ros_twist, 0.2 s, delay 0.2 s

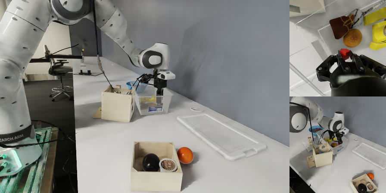R 661 71 26, 2 -2 -100, 58 81 -1, 40. Camera 225 -662 366, 40 86 -32, 91 -41 3

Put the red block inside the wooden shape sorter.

twist: {linear: {x: -0.020, y: -0.003, z: 0.018}, angular: {x: 0.03, y: 0.01, z: 0.00}}
gripper: {position: 0.000}
